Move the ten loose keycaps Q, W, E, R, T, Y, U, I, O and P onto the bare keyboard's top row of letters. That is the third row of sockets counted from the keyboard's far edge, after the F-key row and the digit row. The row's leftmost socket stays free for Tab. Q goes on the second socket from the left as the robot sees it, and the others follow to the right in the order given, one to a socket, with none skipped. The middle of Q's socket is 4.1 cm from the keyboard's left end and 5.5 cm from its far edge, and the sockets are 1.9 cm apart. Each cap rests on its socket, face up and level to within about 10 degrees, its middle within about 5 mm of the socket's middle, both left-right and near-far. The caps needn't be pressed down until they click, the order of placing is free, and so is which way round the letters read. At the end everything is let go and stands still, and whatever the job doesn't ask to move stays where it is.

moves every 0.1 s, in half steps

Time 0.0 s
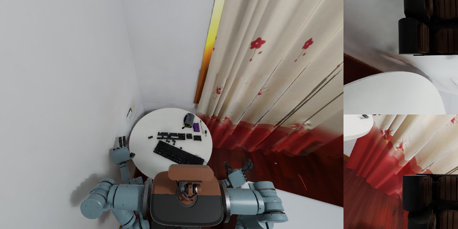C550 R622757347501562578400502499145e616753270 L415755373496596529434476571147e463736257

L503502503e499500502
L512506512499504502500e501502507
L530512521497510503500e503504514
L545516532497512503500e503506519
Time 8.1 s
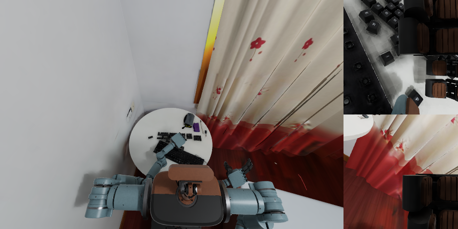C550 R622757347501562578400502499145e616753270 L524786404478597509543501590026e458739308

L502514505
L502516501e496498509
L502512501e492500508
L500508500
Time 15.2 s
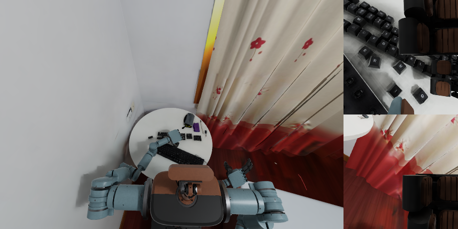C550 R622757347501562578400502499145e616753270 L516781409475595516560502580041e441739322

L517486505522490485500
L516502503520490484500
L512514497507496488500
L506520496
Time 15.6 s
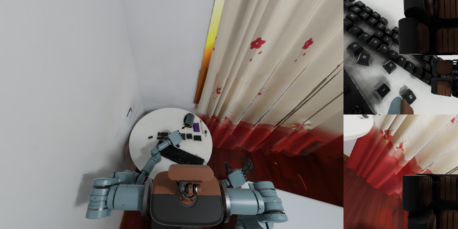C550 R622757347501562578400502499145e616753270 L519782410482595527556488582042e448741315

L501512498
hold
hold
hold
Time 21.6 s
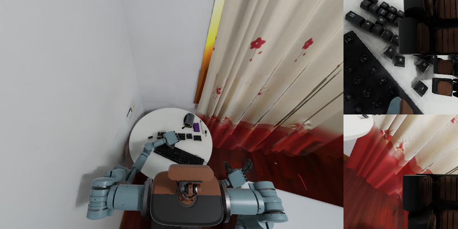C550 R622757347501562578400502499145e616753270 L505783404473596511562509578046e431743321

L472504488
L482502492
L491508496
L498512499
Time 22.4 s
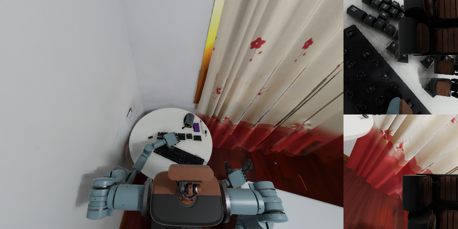C550 R622757347501562578400502499145e616753270 L507785403472596511562509578045e432743320

L539498499
L529500499
L516488503
L507476503
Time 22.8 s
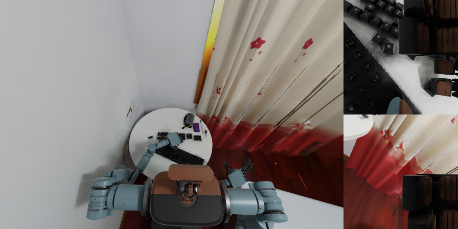C550 R622757347501562578400502499145e616753270 L513784402473596510562510578046e437742319

L509478508511488494496
L518484514523476488500
L524496506522474485500
L525504502520474484500
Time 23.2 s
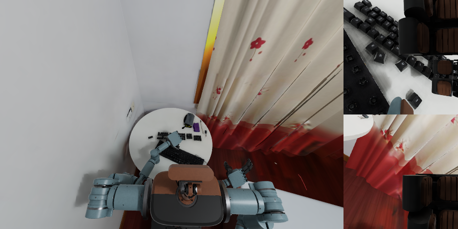C550 R622757347501562578400502499145e616753270 L516780407476594524549490587044e446744310

L520516493507484490500
L509522493496494494500
L503512499
L500502500
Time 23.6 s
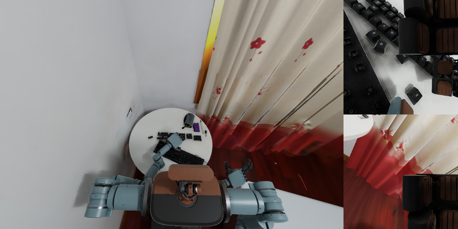C550 R622757347501562578400502499145e616753270 L517784406478595523544489589044e454743305

hold
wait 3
L501504507497498503486
L503510514490496504486
L503510514492496503500
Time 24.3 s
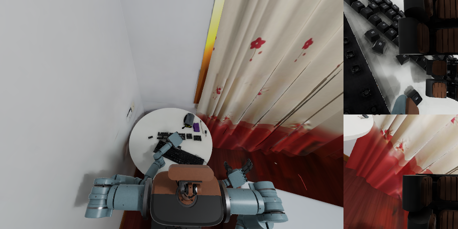C550 R622757347501562578400502499145e616753270 L518785408476595518542493590027e454741307

L502510510497496503500
L503514503
L502518501
L501516498
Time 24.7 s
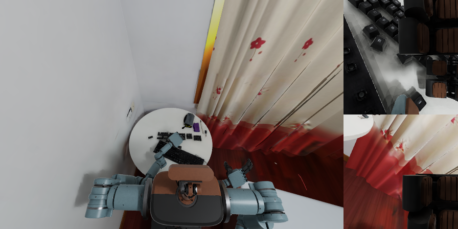C550 R622757347501562578400502499145e616753270 L518788408475595517541495591027e456740309

L501512498
L501506498e491502505
L501502498e488506502
L498502499500502500487
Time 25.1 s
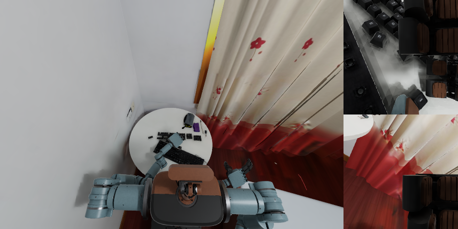C550 R622757347501562578400502499145e616753270 L518789408476596516541495591023e456740309

L498502499500500500487
hold
hold
hold
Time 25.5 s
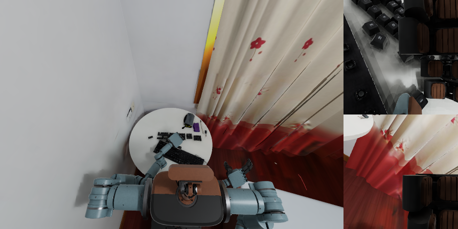C550 R622757347501562578400502499145e616753270 L518789408475595517541495591016e455740309

hold
L500480500
L500460500
L489454480504504502500
L480456461504508502500
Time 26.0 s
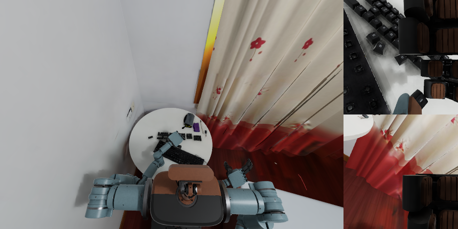C550 R622757347501562578400502499145e616753270 L517780405478596516542495591016e447744307

L467476436506512502500
L454496413509514504500
L462504427507512503500
L473508445502508501500
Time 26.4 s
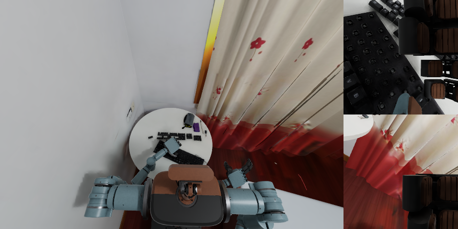C550 R622757347501562578400502499145e616753270 L510779389478595521550492586017e428752300

L488514473
L496520494
L501512498
hold
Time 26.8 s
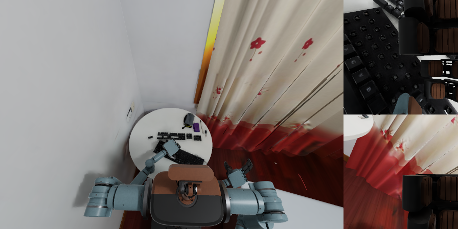C550 R622757347501562578400502499145e616753270 L509782387478595522551492586017e428752297

hold
hold
L500508500
L500514500
L501514498
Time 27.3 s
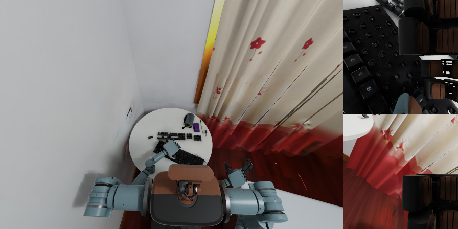C550 R622757347501562578400502499145e616753270 L509784387478595522551492586017e430753296

L501514498
L501510498
hold
L500502500501500498516
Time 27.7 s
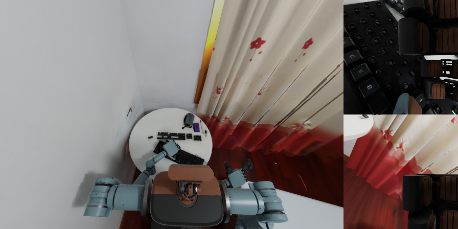C550 R622757347501562578400502499145e616753270 L509785387479595522551491586020e431753294

L500502500501500498516
L501502498498500499506
L500500500
hold
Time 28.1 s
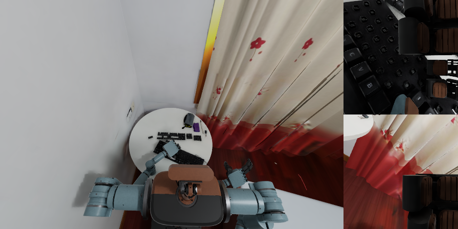C550 R622757347501562578400502499145e616753270 L509786387479595522551492586028e431753294

hold
hold
L503484499
L503466499
L496470529498502504508
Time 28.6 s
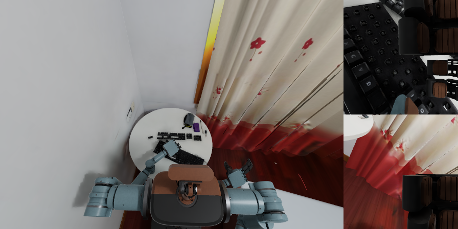C550 R622757347501562578400502499145e616753270 L509782386480596520550492586029e429753296

L491482557495504507508
L485490596489506511510
L483496621484508513508
L483494606491506511500
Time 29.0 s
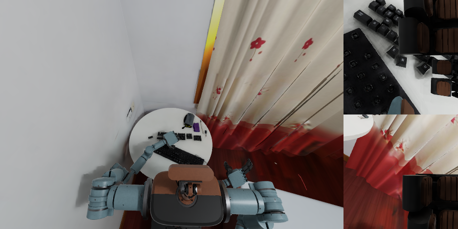C550 R622757347501562578400502499145e616753270 L506781407473596511555505584042e426743321

L489496576491504505500
L497508538495502502500
L500514511
L503512499
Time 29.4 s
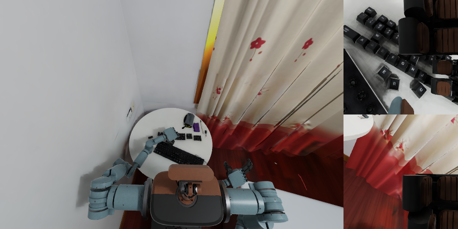C550 R622757347501562578400502499145e616753270 L505783414471595509556509583042e432737328

hold
hold
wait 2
L490500498500500500496
L481502494
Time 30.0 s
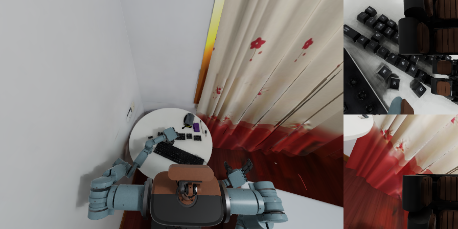C550 R622757347501562578400502499145e616753270 L504783414472596509556508583041e431738328

L483506495
L486508496
L492512499
L498516499
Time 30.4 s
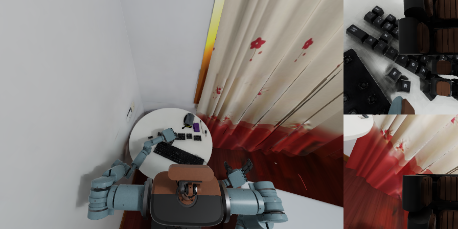C550 R622757347501562578400502499145e616753270 L502785413472595509556508583040e429739327

L509512495498502499500
L517504490
L527500483500506500500
L533500479500508500500
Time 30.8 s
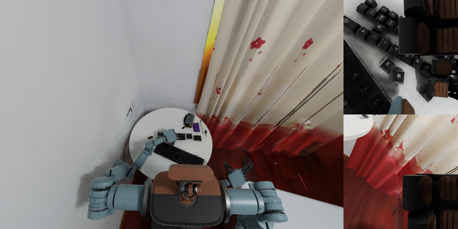C550 R622757347501562578400502499145e616753270 L506786411472596510558508581037e432739326

L536500476500508500500
L538500477500508500500
L529502482500506500500
L521500487500506500500
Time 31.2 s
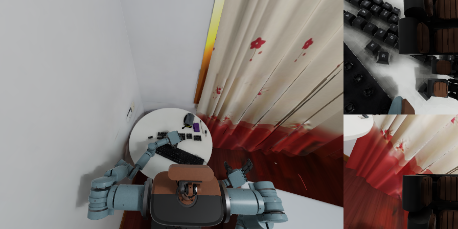C550 R622757347501562578400502499145e616753270 L513786407473596512563508577037e435738326

L510488496
L503478503
L508476506509498493507
L513472510521496487506
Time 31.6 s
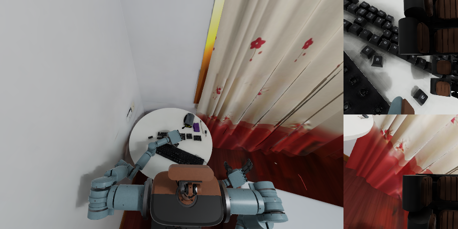C550 R622757347501562578400502499145e616753270 L515781407476595518563502577041e436739325

L516490503520496484500
L516502504520496484500
L511514500507498488500
L504520495
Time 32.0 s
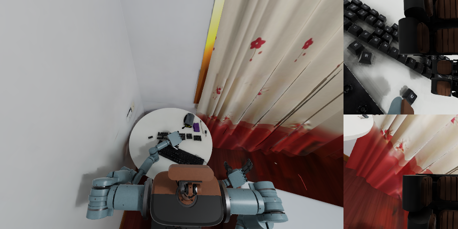C550 R622757347501562578400502499145e616753270 L518782408484595527562488578042e442741318

L501512498
hold
hold
hold
hold
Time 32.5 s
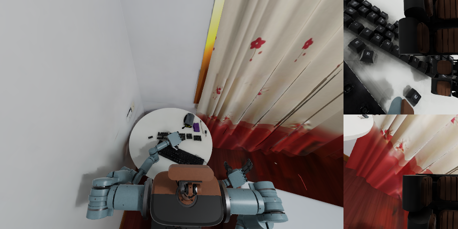C550 R622757347501562578400502499145e616753270 L517783408484595527562488578042e443741319

L503504503497496503485
L503508508491494507485
L504510506491496505500
L502510505497498503500
